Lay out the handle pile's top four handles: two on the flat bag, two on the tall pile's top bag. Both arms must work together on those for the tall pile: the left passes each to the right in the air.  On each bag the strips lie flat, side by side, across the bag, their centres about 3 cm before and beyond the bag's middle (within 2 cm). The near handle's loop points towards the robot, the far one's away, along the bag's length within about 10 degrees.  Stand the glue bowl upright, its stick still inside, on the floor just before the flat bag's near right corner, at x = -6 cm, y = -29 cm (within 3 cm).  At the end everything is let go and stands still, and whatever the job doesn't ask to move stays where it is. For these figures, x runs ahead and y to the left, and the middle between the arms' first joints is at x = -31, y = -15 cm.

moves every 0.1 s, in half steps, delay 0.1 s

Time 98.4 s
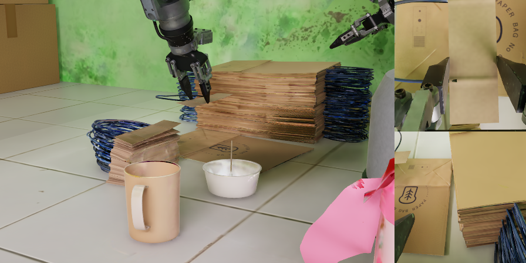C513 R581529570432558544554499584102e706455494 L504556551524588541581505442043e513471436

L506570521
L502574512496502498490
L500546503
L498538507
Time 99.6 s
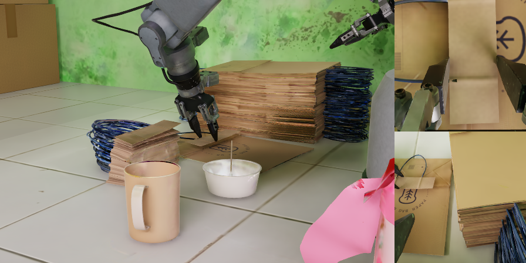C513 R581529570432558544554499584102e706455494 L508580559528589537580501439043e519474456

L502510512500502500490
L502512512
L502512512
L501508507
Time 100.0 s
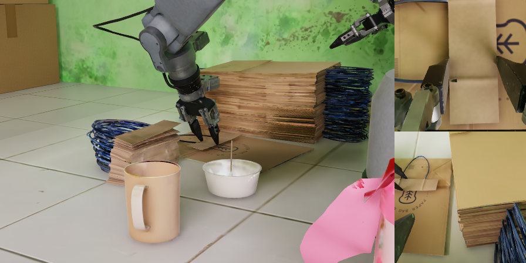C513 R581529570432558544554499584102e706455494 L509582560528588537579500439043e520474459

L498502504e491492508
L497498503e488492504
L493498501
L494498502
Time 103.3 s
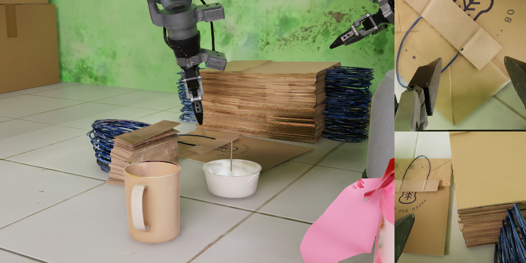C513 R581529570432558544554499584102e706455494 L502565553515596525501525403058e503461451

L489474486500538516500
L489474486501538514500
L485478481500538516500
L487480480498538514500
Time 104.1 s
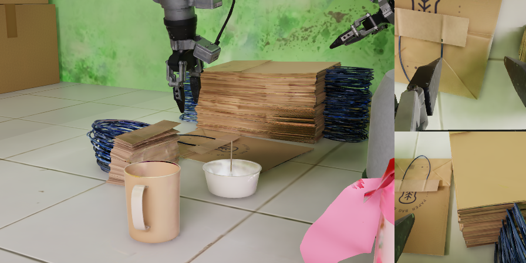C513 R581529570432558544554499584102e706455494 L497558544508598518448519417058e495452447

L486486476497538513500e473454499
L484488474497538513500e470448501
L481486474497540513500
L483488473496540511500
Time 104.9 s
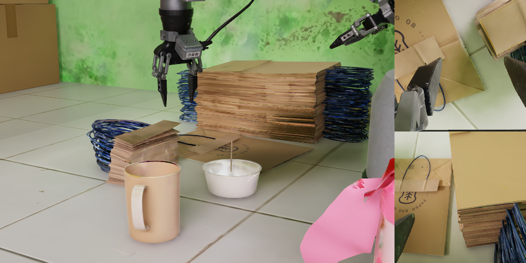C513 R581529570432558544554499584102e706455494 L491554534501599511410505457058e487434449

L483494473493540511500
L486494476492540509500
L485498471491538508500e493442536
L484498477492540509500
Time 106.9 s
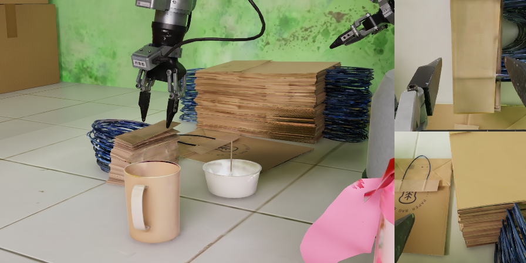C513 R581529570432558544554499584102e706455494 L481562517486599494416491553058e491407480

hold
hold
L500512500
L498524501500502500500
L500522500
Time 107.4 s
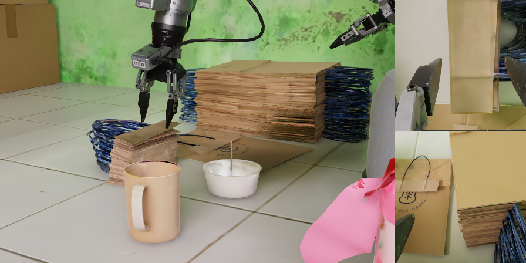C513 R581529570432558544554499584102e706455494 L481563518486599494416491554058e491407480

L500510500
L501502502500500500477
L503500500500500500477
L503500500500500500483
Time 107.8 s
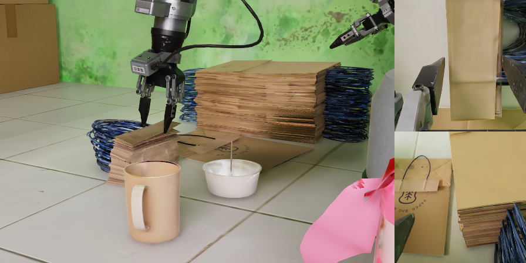C513 R581529570432558544554499584102e706455494 L480565518486599494416491554044e491409481

L503500500500500500493
L500500500500500500493
L500500500500500500492
L515468490
L531436481
L523450487
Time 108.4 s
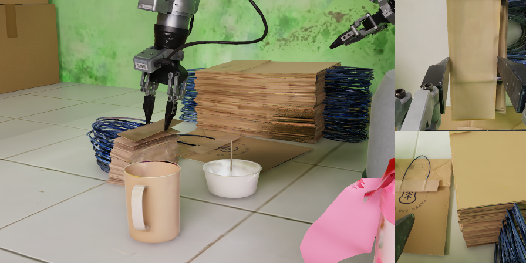C513 R581529570432558544554499584102e706455494 L483559516485599494416491554044e491406480

L510482497
hold
hold
hold
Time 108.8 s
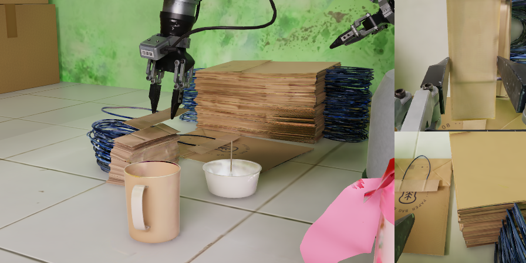C513 R581529570432558544554499584102e706455494 L485557515486599494416491554044e490402478

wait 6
L510496510504488499490
L518494519507476499490
L529494526507468499490
L536494525507462497490e502504506
L537494530509462495490e504498512
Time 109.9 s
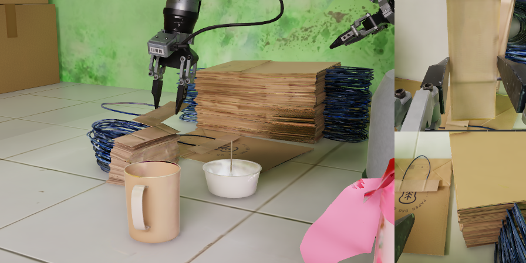C513 R581529570432558544554499584102e706455494 L488555519487599496407489536044e489403476

L528490531507464499490
L531490532507462499490
L535494528507462497490
L536494525506462495490e506500511
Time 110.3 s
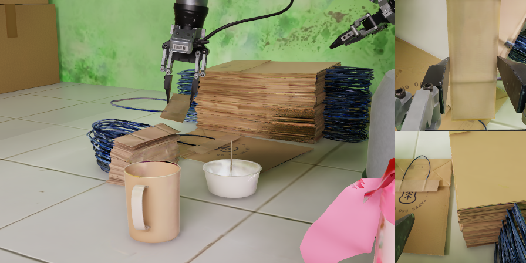C513 R581529570432558544554499584102e706455494 L493553525489599498401489507044e489404476

L534492529507462497490e508496517
L526490533507464499490
L529490530507464497490
L534494529506462495490
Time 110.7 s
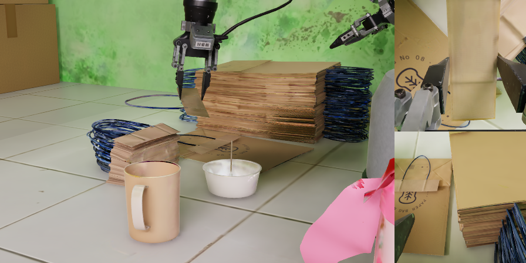C513 R581529570432558544554499584102e706455494 L500551532492600501404492475044e489405478

L533494528505462496490
L531496529505462496490
L531496529506462495490
L530498527506462495490
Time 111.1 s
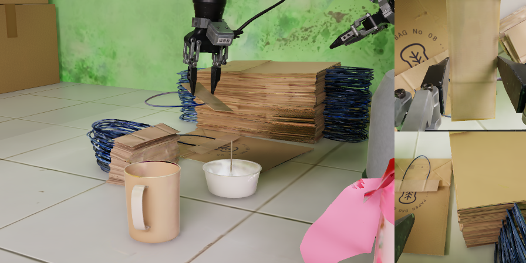C513 R581529570432558544554499584102e706455494 L505549536494600502413496451044e489407477

L527500524505460496490e497536487
L524504524505460496490e497542484
L528506521505460493490
L525506521503462495490
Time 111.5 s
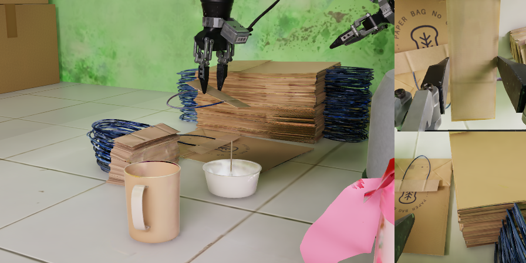C513 R581529570432558544554499584102e706455494 L510549541496600504431500428044e489413476

L521508519503460495490
L522512518503460495490e501542489
L523516515503462495490e503546487
L520520512502460493490
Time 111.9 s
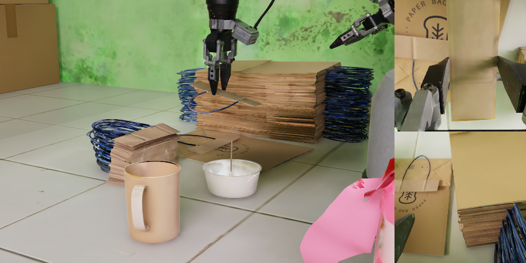C513 R581529570432558544554499584102e706455494 L514550545497600506454504411044e490419475

L516520510502460493490
L513524510502460493490
L512528508502460493490
L508534507502460493490
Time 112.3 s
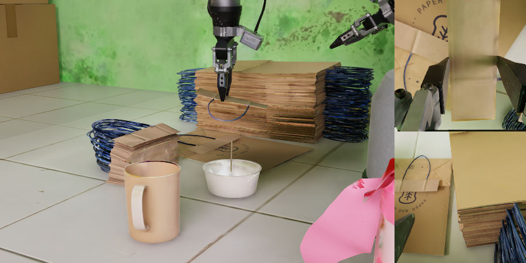C513 R581529570432558544554499584102e706455494 L516554548500600508482507402044e491427473

L507536502502460493490
L503542497501460492490e512556477
L503544497501460492490e514558476
L503546497501458492490
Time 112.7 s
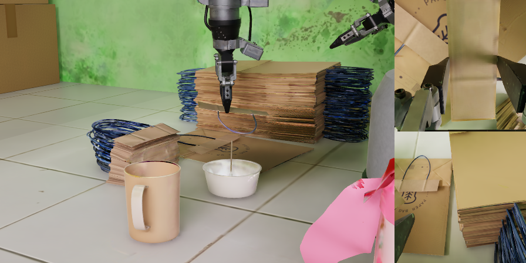C513 R581529570432558544554499584102e706455494 L517562548503599510514509401044e493437469

L504544499501460492490
L502544499499460493490
L502544499499460493490
L507544502498460491490
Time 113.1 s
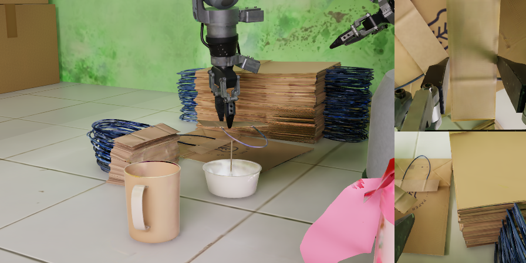C513 R581529570432558544554499584102e706455494 L517570548505599511539508408044e496445467

L511542504500460490490
L512538508499462493490
L512534506499468493490
L516526510499476493490
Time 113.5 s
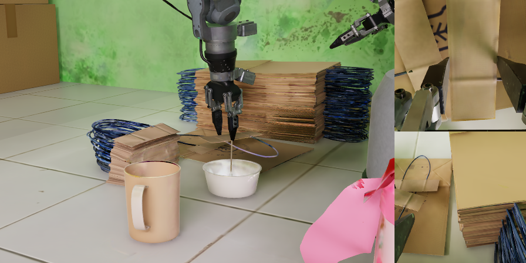C513 R581529570432558544554499584102e706455494 L518577549507599512563505423044e500453465

L507516502499486496490
L507510505499490498490
L509512505499488498490
L513514507499486496490
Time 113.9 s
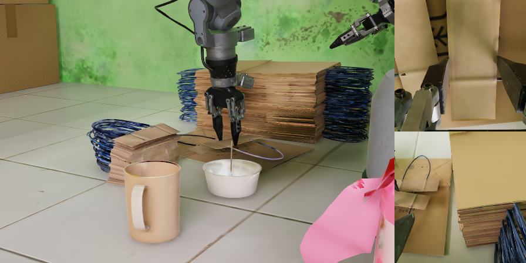C513 R581529570432558544554499584102e706455494 L519580550508599513571503430044e503456465

L512516506499484496490
L509516505500484497490
L512512506500490497490
L511508501
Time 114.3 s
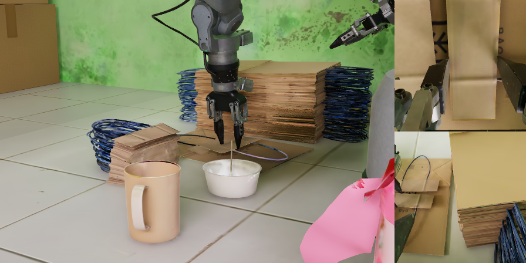C513 R581529570432558544554499584102e706455494 L521583552509599513579501438044e506459465

L506502501
L504502499
L506502501
L506502501
L504502499
hold
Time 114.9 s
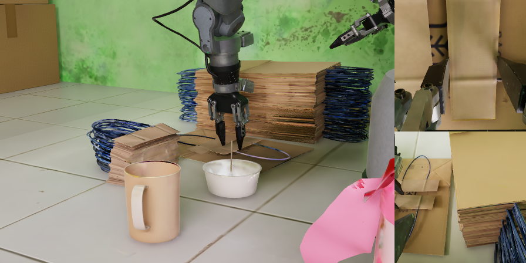C513 R581529570432558544554499584102e706455494 L521583552509599513579501438044e506460465

hold
hold
R489488509505492491477 L500500500500500500516
R480478516511484478477 L500500500500500500516
R466460525516478475482 L499488498498498501513
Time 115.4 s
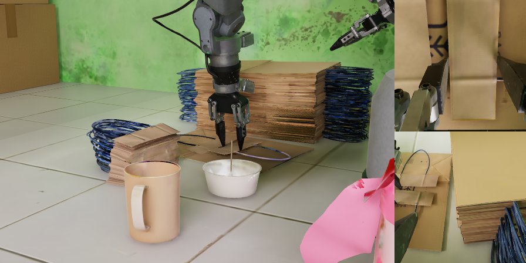C513 R580529572435563542549492587084e705456500 L521583552509599513579501438055e506459465

R460456524516476475495 L497476497
R464460522514478479500 L485454491498498507500
R468466518512482483500 L469438481496496511500
R473472514509484482500 L468432479499498511500
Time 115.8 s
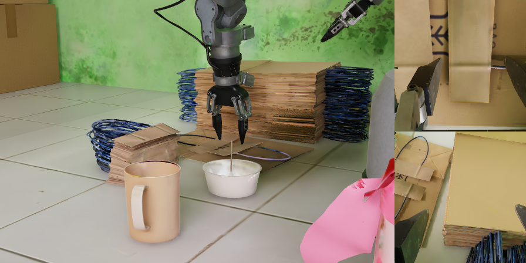C513 R575522576440570539533477592079e704458522 L521576550507599512582501442058e502453465

R481480508505488491500e512430729 L464454480497504513500
R487486516511480478500e470386781 L454470468494504512500e469426515
R473482517511474473500 L455472460495498509500e471432505
R460470527517468473500 L439464459497498513500
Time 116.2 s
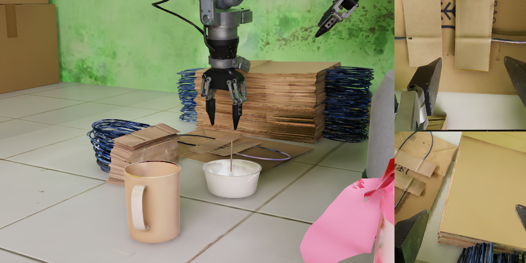C513 R570518579445576535519471594079e698445562 L513568544500600509582505442058e493436469

R456474522514468473500e368370678 L439466456497498513500
R457480527515466470500e351358653 L446470456496498511500
R456482538518462465500e333334640 L445468457496498511500
R456482551520458461500e307298627 L441468455498498510500
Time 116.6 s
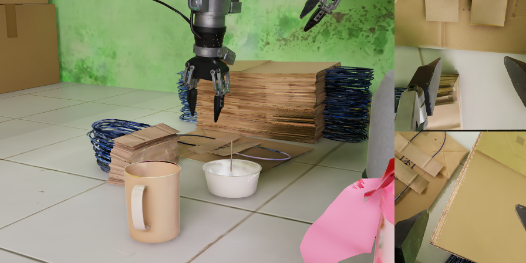C513 R562516577447580529502467594079e681430588 L504563537493599507582510444058e488426468

R455482562522454457500e295282606 L442468454498498510500
R456480576526452453500e289268580 L442474454496496511500e488446492
R458478595529450453500e296268549 L444478456496496511500e492450496
R456478605529452456500e315288518 L441494455496498514500
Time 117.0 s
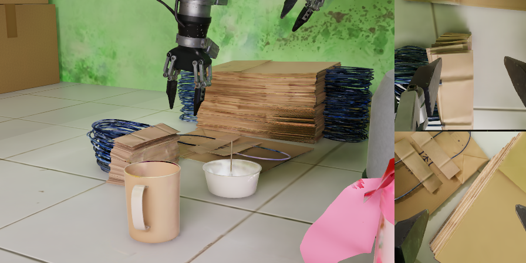C513 R552516574454587519474467591079e656411601 L492557528486599505583514446058e485417465

R453476602525456461500e342328491 L442510454497496513500
R445480575518466475500 L452534456496496511500
R451500529506468479500 L459550461496496511500e509514524
R448500521502466480500e393434460 L477536478498498507500e512498537
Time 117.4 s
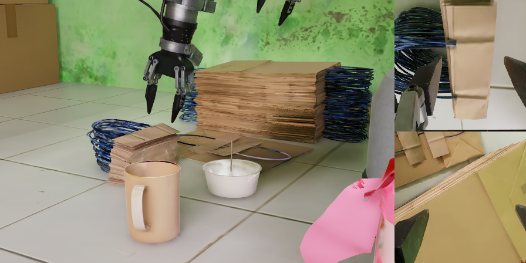C513 R543513587470594518440467573079e627383601 L482561520478597502583520448058e485415463

R445496524502466480500e390434453 L488510492
R450494530505468483500 L488496502
R459498525503476487500 L494496502e507478528
R467500519502480490500 L496498501e510472538
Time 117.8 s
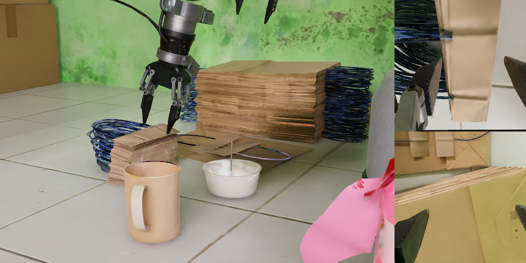C513 R532513589480597511419477555079e607373593 L481564518476597501583521449058e486415468

R479498512501488494500e461486477 L491496502
R485500510501492494500e468490479 L496498498
R485500510501490494500 Le511480530
R481500508499488496500 Le514476540
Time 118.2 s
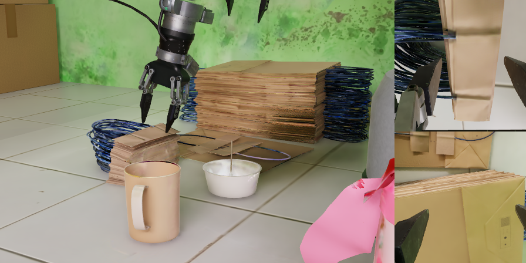C513 R528513590483598509414481548079e601372589 L480564518475597501583522448058e487412471

R485502507499490496500 L494498502
R485500507501490494500 L496498498
R484500505501490494500
R487500506500492497500e497516505 Le514482530
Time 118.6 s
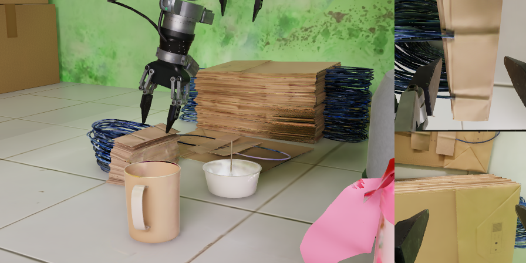C513 R524513591486599507410485540079e597372588 L480563518475597501583522448058e489410476

R494502505e506514511 Le513484528
hold
hold
hold
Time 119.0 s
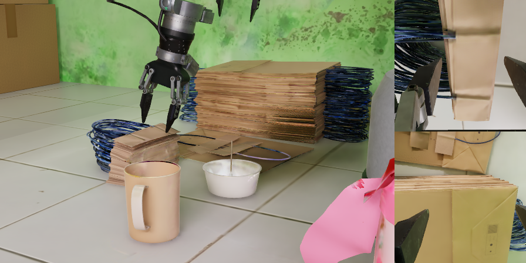C513 R524513592487599507409485539079e597374588 L480563518475597502582522448058e490408478

hold
hold
hold
hold
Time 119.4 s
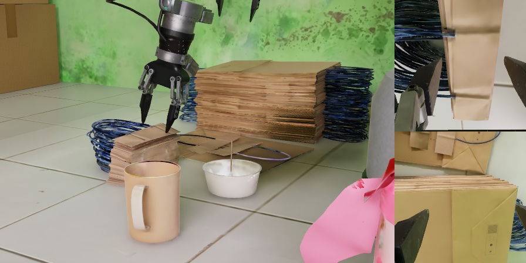C513 R523513592487599507409485539079e597374588 L480563518475597501583522448058e490408478

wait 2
L499506498
L497512497499500498500
L496516495
L497516497499502498500
